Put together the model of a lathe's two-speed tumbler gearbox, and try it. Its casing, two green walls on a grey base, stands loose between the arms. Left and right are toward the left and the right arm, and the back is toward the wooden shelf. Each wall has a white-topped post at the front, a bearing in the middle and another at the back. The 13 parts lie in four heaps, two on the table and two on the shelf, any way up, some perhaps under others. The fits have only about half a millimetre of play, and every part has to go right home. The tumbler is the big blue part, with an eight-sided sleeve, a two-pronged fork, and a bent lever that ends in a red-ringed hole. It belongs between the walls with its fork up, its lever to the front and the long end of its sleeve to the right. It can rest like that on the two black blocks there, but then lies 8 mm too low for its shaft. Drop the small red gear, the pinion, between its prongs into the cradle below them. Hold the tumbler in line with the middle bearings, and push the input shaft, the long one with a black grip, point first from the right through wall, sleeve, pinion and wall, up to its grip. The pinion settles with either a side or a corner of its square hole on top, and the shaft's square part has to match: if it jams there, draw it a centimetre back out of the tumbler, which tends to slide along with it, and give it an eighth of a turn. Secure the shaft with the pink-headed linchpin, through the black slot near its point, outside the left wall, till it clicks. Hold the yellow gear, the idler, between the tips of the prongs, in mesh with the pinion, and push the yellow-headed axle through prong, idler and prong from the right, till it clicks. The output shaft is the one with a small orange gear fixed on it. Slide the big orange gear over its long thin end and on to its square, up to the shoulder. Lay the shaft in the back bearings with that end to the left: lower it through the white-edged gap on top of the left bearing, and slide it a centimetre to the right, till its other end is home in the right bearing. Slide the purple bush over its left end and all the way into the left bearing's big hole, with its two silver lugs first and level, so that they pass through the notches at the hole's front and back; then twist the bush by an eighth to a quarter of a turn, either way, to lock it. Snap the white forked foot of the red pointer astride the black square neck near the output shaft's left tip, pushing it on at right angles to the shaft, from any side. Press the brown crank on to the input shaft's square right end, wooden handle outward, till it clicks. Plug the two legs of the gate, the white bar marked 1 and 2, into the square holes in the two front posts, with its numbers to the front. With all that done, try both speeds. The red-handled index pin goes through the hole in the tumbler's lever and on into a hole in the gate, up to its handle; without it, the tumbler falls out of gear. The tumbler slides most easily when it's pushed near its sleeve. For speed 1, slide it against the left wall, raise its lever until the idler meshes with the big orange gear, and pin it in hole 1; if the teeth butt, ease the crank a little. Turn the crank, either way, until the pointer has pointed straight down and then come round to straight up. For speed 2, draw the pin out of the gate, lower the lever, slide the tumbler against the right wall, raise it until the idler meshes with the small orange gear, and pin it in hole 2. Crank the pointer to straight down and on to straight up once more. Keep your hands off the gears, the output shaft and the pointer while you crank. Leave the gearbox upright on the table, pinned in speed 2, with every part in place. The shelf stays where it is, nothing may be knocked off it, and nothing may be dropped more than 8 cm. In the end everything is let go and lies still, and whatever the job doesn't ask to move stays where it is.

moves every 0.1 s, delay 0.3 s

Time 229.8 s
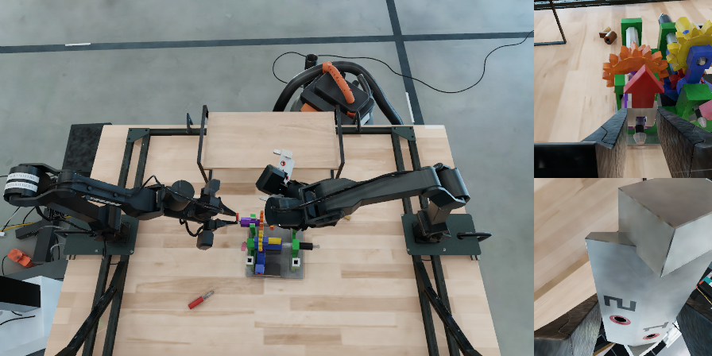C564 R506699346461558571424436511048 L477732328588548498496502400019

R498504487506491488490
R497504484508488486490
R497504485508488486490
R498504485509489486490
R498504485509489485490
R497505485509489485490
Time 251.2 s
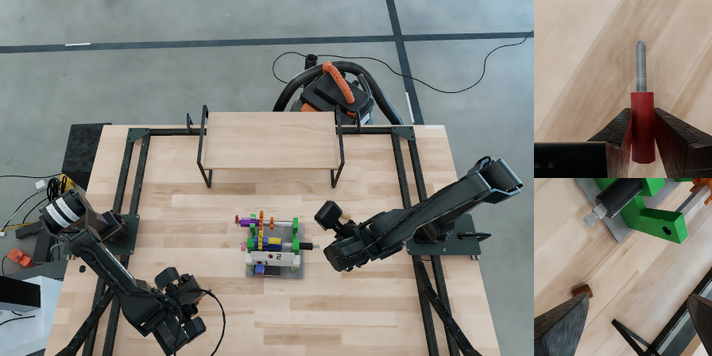C564 R539725321459580543437440550067 L448753277531593522554502416015

R509507507489514509500
R509507507488514509500
R509508507488514509500
R510508507488514509500
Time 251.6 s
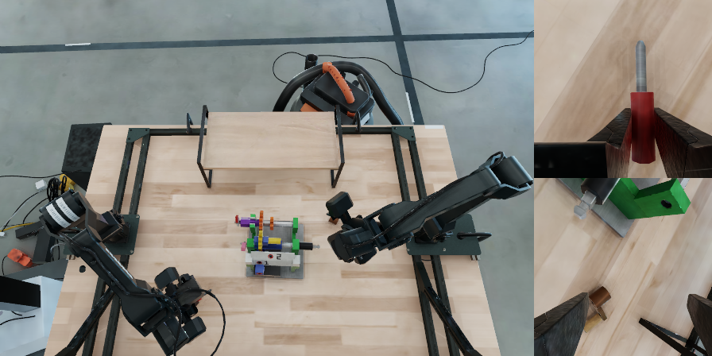C564 R543728324456581539459443571067 L448753277531593522554502416015

R510509507488514509500
R509510507488514509500
R509510507488514508500
R509510506488514508500
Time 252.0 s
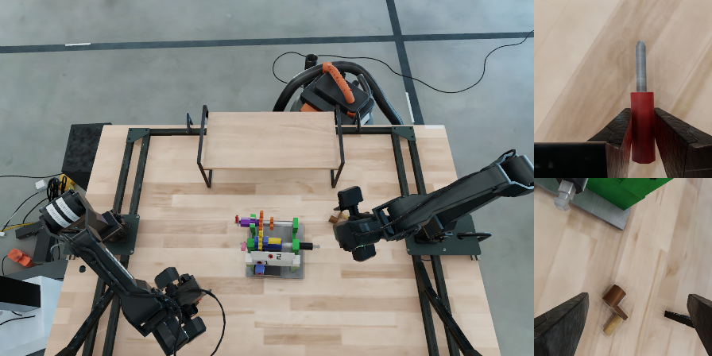C564 R547730327454581536478451584067 L448753277531593522554502416015

R509510506488513508500
R508511506488513508500
R508512506488514508500
R508513506488514508500
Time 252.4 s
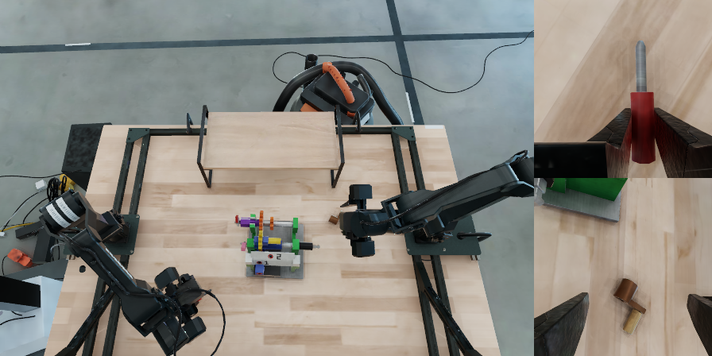C564 R551734330451581532501464593067 L448753277531593522554502416015

R508513507488514508500
R508513506487513508500
R508513505488512507500
R506512505490511506500
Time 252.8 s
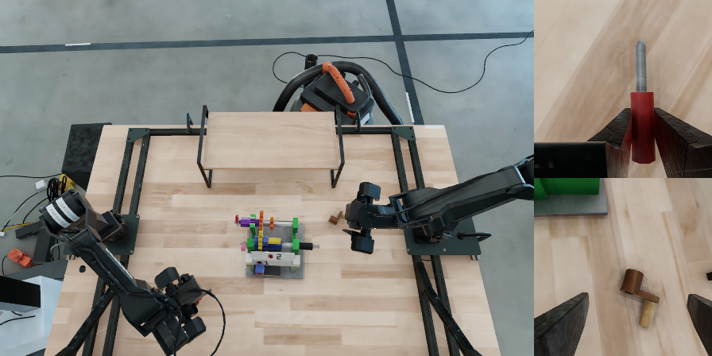C564 R555740332447580528525483595067 L448753277531593522554502416015

R505509504492509505500
R502505502495505503500
R502504501496503502500
R502504502496504502500
